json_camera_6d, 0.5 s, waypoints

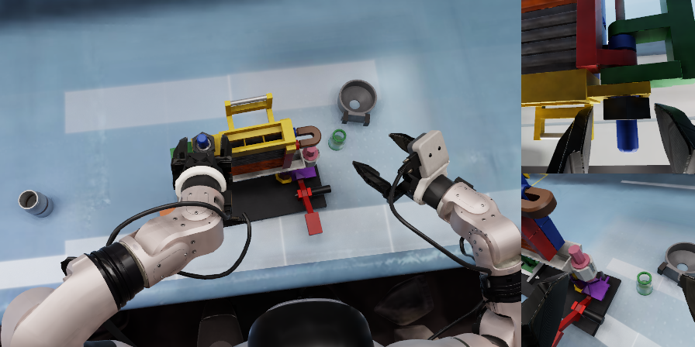R 185 -34 805, -62 -53 57, 77 -52 36, 81. L -80 -45 721, -6 -62 78, -100 5 -4, 47. Camera 952, 0 -28 -96
{"right": {"position": [0.185, -0.034, 0.805], "rotation": [-0.108, -0.664, -0.740, 0.774, -0.523, 0.357], "gripper": 0.081}, "left": {"position": [-0.080, -0.045, 0.721], "rotation": [0.016, 0.784, 0.620, -0.998, 0.049, -0.037], "gripper": 0.047}}

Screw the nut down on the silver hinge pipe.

{"right": {"position": [0.185, -0.034, 0.805], "rotation": [-0.107, -0.665, -0.739, 0.774, -0.522, 0.358], "gripper": 0.081}, "left": {"position": [-0.081, -0.043, 0.720], "rotation": [0.274, 0.725, 0.632, -0.884, 0.449, -0.131], "gripper": 0.048}}
